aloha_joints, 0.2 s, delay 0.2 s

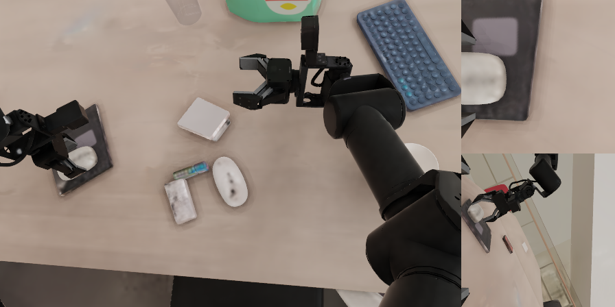R joints 144 -154 -130 -56 -59 0 74, 471 -48 146, 0 99 10, 90 4 -42, 107. L joints -62 72 -87 -119 46 71 -20, 319 353 41, -1 1 -100, -84 -54 0, 72. Camera 156 -196 717, 26 22 -94, 9 -98 -20
[-1.087, 1.262, -1.516, -2.071, 0.800, 1.232, -0.351, 0.67, 2.507, -2.682, -2.274, -0.972, -1.026, -0.006, 1.292, 1.00]

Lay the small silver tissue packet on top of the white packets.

[-1.132, 1.294, -1.487, -2.135, 0.830, 1.296, -0.373, 0.78, 2.507, -2.682, -2.274, -0.972, -1.026, -0.006, 1.292, 1.00]
